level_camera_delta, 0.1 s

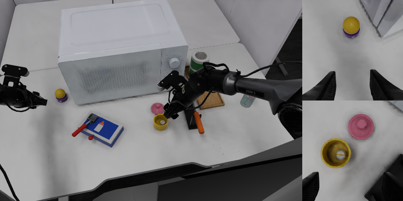R 82 675 468, -26 94 22, 68 1 74, 74. L -401 647 481, 11 85 51, 98 0 -22, 39. Camera 796, 0 80 59, 100 0 0

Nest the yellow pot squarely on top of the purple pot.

R487509491501502500501 L500500500500500500501
